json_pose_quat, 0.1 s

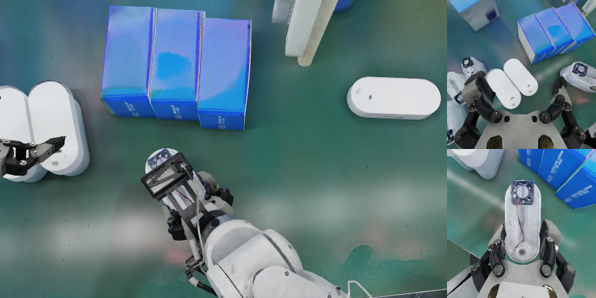R 297 108 99, 39 51 -76, 74 -67 -7, 70. L 352 357 197, 78 -19 -60, -24 -97 0, 120. Camera 220 30 913, 20 4 -98, 20 -98 0
{"right": {"position": [0.297, 0.108, 0.099], "rotation": [0.167, -0.863, -0.371, -0.300], "gripper": 0.070}, "left": {"position": [0.352, 0.357, 0.197], "rotation": [0.054, 0.887, -0.109, 0.445], "gripper": 0.120}}

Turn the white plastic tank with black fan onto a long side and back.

{"right": {"position": [0.296, 0.110, 0.084], "rotation": [0.146, -0.860, -0.379, -0.309], "gripper": 0.029}}
